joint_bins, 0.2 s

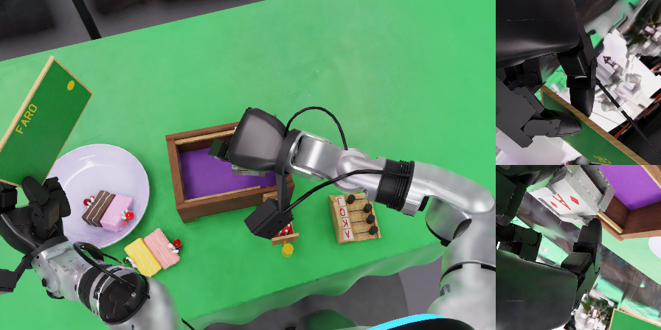R joints -51 -43 62 -1 -44 5 4, 343 -37 135, 39 -3 -92, 45 88 16, 54, tips 12 47 133, 10 112 129, -32 41 64. L joints -55 11 118 53 33 -7 -50, 382 269 220, 45 -51 73, -76 -65 0, 5, tips 7 -79 119, 7 -90 127, -39 -44 57. Camera 72 59 771, 38 -13 -92, -34 -94 0

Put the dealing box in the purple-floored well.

118 139 133 149 131 106 117 96 128 128 128 128 128 128 128 128 128 128 128 128 128 128 128 128 0 128 128 128 128 128 128 128 128 128
